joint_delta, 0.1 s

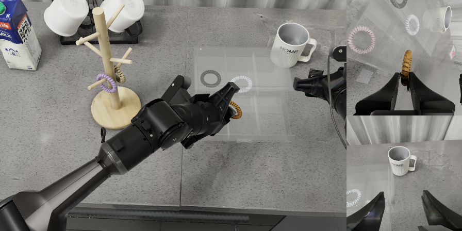R joints -8 83 -78 4 33 -4, 435 -326 216, 84 -5 -54, -5 -100 0, 54. L joints -52 112 -112 2 46 -91, 367 -127 161, 49 -55 -67, 43 -52 74, 9. Camera -7 -33 793, 50 2 -87, 4 -100 0

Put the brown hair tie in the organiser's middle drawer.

R500500500500500500501 L489617337504564487494
